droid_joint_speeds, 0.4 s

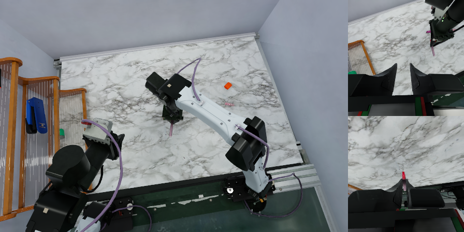R joints 39 128 118 -78 3 56, 314 -18 102, 3 -1 -100, -29 -96 0, 11. L joints -26 51 47 -26 -1 0, 269 180 225, 79 -35 -49, -41 -91 0, 37. Camera 149 -1 766, 27 -4 -96, -16 -99 0

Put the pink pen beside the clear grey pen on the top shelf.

[0.00, 0.00, 0.00, 0.00, 0.00, 0.00, 1.00, -0.52, 0.04, -0.20, 0.20, -0.41, -0.24, 0.56]
